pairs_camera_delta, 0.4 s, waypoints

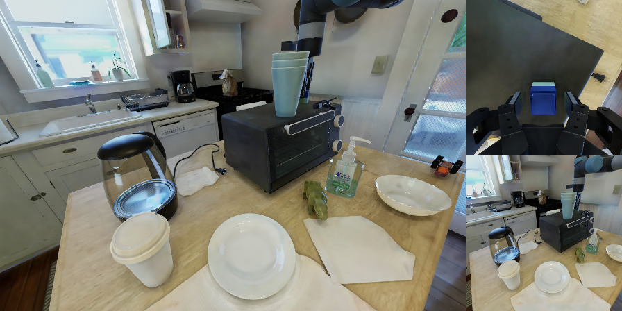R 255 -232 624, 7 88 47, 52 -43 74, 54. Camera 351, -7 -88 -47

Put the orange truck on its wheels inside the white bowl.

position x=+84 y=-21 z=-68 rotation rx=-0.8 ry=-14.7 rz=+2.8 grip=-1
